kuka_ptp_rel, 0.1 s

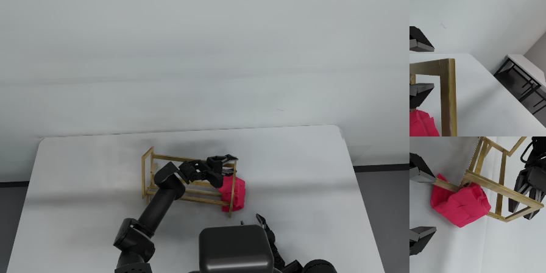R joints 38 -22 18 -103 -6 -13 -3, 287 -134 78, 88 35 -32, 37 -93 0, 67. L joints -30 17 -42 -70 -23 -26 -38, 496 -73 201, 26 -89 -38, -68 11 -72, 48. Camera 33 54 1348, 47 -1 -88, -4 -100 -1

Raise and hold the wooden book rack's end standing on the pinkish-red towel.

R: GRIP(66.8)
L: PTP_REL {A1 -0.19, A2 -0.34, A3 -0.15, A4 0.47, A5 -0.18, A6 -0.04, A7 0.20}
L: GRIP(47.2)
